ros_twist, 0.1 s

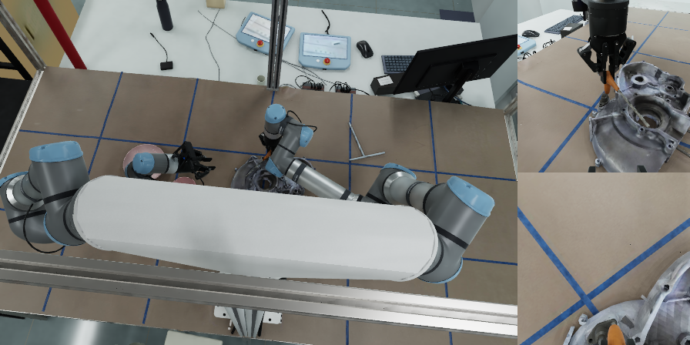R 559 -31 112, 0 0 -100, -60 -80 0, 20. L 432 213 197, 36 -71 -61, -89 -45 0, 40. Camera -261 -24 1645, 42 2 -91, 10 -100 2

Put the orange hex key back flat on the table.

right_twist: {linear: {x: 0.003, y: 0.001, z: 0.004}, angular: {x: 0.00, y: 0.00, z: -0.83}}
right_gripper: {position: 0.000}
left_twist: {linear: {x: 0.000, y: 0.000, z: 0.000}, angular: {x: 0.00, y: 0.00, z: 0.00}}
left_gripper: {position: 0.040}
